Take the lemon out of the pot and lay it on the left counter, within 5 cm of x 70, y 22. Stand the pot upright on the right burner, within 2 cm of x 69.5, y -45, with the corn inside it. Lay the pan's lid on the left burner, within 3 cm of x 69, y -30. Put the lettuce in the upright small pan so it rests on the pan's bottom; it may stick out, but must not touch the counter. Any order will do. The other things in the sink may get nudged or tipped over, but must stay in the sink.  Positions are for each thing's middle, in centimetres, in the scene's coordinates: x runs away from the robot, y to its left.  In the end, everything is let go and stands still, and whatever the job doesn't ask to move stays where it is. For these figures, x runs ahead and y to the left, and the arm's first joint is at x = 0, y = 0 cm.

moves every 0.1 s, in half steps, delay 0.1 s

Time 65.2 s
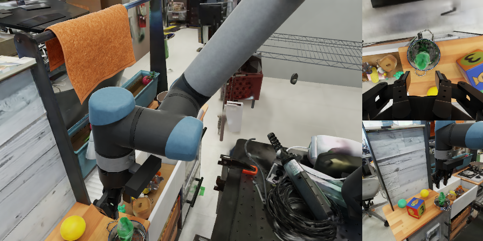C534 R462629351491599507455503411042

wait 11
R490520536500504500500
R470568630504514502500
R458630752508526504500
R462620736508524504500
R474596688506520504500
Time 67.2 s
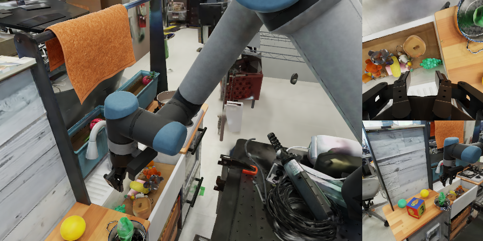C534 R457649390491599512443505418042

R530598674508518500500
R524568620506512500500
R518544576504508500500
R510524544
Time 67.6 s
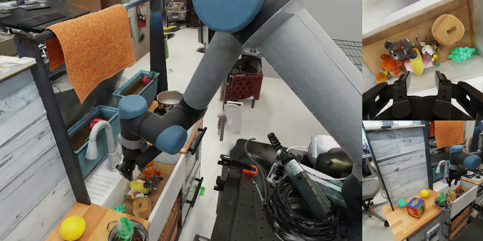C534 R460661411491598516437507423042

R504512522
R502506510
R500502506
hold
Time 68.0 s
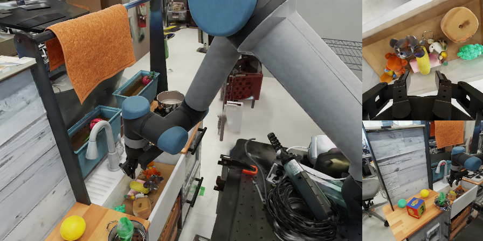C534 R461663415491598516435507424042

hold
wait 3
R498512500
R498524502
R498526502
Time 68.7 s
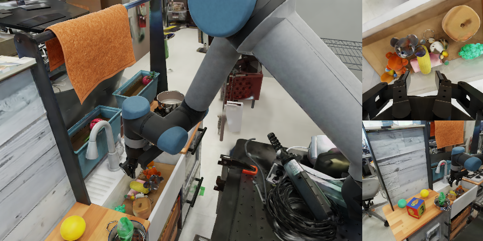C534 R461664415492598517435507424042

R496534504
R496538506
R496536506
R496540506
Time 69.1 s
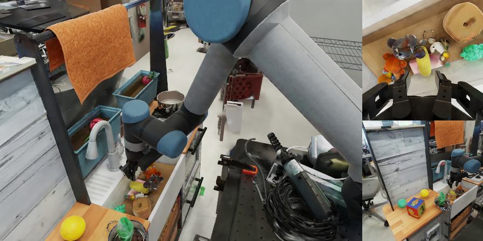C534 R460667416492598517435507424042

R496542506
R498538506
R498540506
R498542508
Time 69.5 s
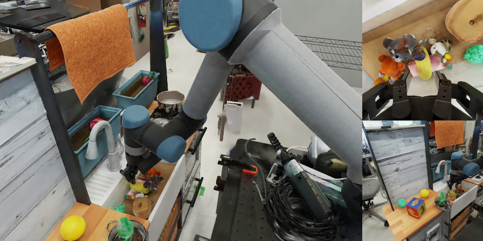C534 R460672416492598517435507424042

R498536506
R496538506
R496540506
R496536506
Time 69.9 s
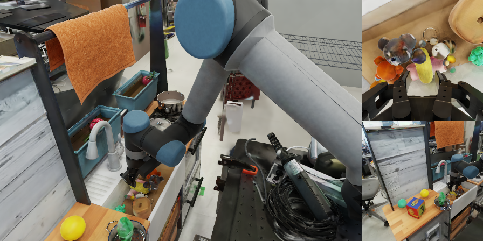C534 R460676417492598517435507424042

R496540506
R496542506
R498538506
R498528504
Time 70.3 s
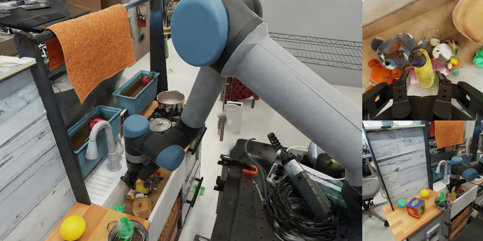C534 R459681418492598517435508424042

R498518502
R500510502500500500460
R500506500500500500460
R500502500500500500460
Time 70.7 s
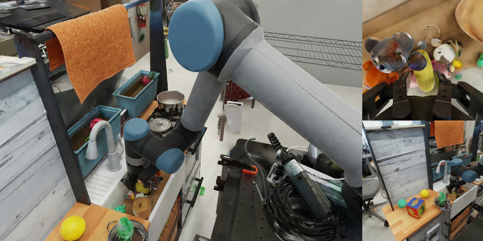C534 R459684418492598517435508424042

hold
R500498500500500500466
R500498500500500500481
R500498500500500500492
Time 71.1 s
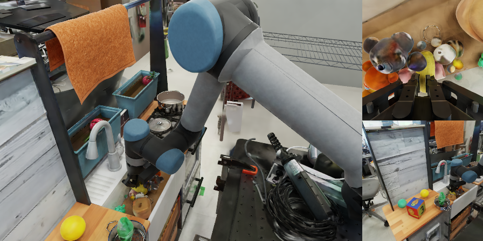C534 R459684419492598517435508424008

R500498500500500500491
R500498500500500500491
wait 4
R498488494
R498476488
R494466480
R490460474
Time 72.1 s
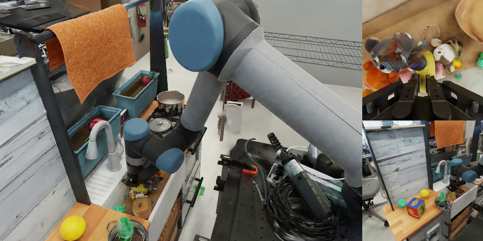C534 R459683418492598517435508424008

R488448468
R486440462
R490416464
R492394466
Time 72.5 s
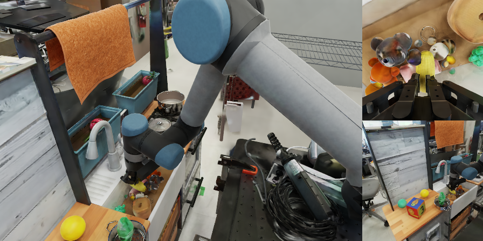C534 R459678417492598517435507425008

R498376474
R500366478
R512362514498496502491
R522364548496496504491
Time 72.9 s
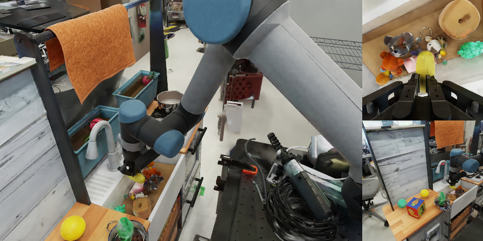C534 R459666415492598517435507425008

R532370588494496506491
R542376618492496506491
R534408600494498506491
R538412610494498506491
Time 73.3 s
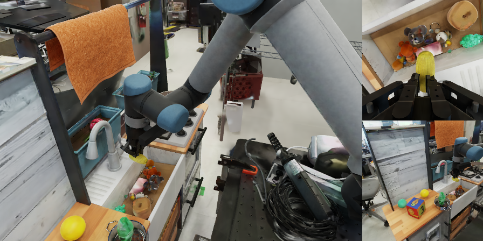C534 R462649423490598514436505423008

R540412620494498506491
R530430596496498504491
R520446572
R510466542
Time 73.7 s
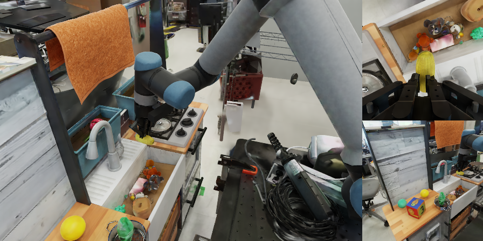C534 R467640436488599512436501423008

R504480522
R500488512
R498492508
R496494504
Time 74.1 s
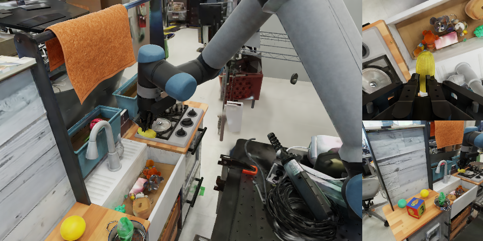C534 R468637440488599511437501423008

R496496502
hold
hold
hold
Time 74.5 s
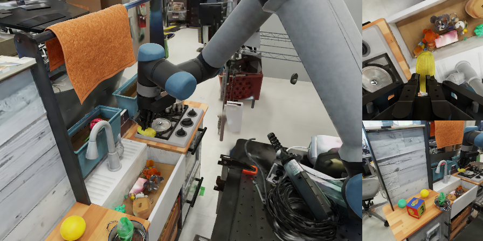C534 R468636440487599511437501423008

hold
R500502518
R504500574
R516498654
R536496740
R536500712
R562498760
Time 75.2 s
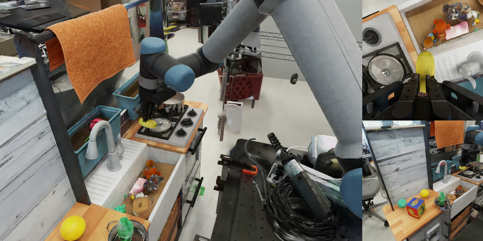C534 R468635456487598512437501423008

R554502694
R582500732
R606498750
R592500702
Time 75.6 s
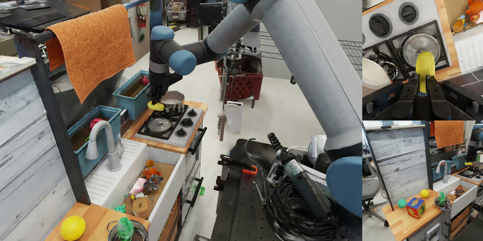C534 R475633483487598512437501423008

R600500696
R586502652
R564506606
R544508566
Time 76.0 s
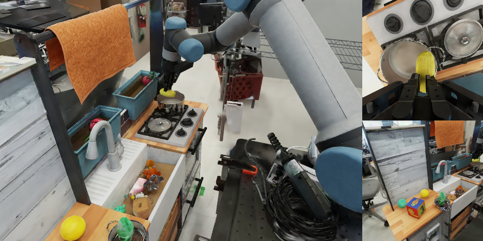C534 R486632507487598512437501423008

R526510534
R516512514
R508512504
R502510498
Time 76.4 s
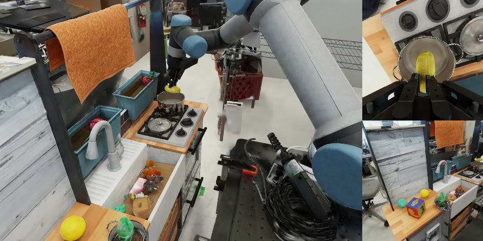C534 R490632514487598512437501423008

R498506494
R496502492
R496500494
R496500494
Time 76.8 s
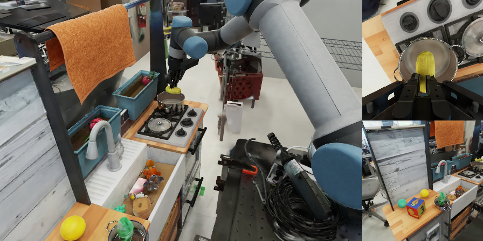C534 R491633514487599511437501423008

R496498494
R496498494
R496496496
R494496498
R494494498
R494494498
R494494498
R496496500
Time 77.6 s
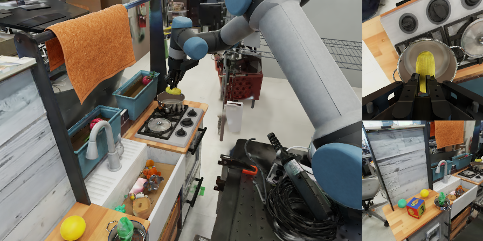C534 R491633514487599511436501423008

R496498500
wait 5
R494508502
R486518504
R484522502
R480534502
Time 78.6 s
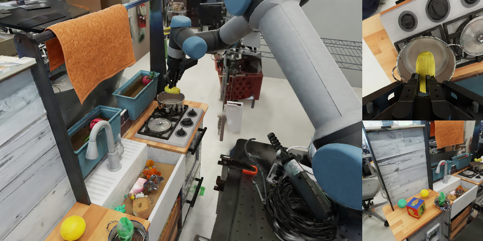C534 R489633514487598512437501423008

R480542502
R482540502
R486546500
R492548500
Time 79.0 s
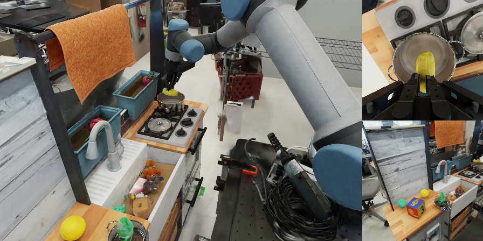C534 R487636514487598512437501423008

R494546498
R498550498
R500552498
R500548498
